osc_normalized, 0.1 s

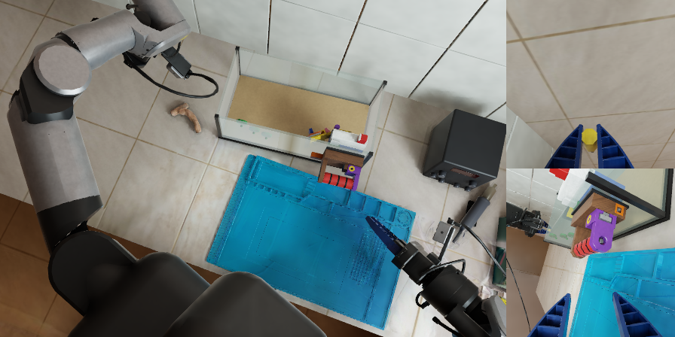R 401 -101 115, 18 96 -24, 37 -29 -88, 38. L 376 581 108, -10 42 -90, -98 -21 1, 12. Camera 127 12 1055, 21 17 -96, 64 -77 0

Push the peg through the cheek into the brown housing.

[0.000, 0.000, 0.000, 0.000, 0.000, 0.000, 0.25, -0.002, 0.000, 0.146, 0.000, 0.000, 0.000, 1.00]
